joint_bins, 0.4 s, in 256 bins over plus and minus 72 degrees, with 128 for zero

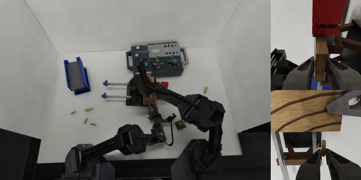R joints 44 24 4 -1 63 140, 310 18 135, -1 0 -100, -100 7 1, 6. L joints -79 49 15 -88 -90 115, 289 -56 108, 98 19 0, 0 1 -100, 16. Camera -20 32 1017, 39 -1 -92, -4 -100 -1

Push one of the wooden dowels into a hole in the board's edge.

128 129 129 128 127 128 0 128 128 128 128 128 128 0
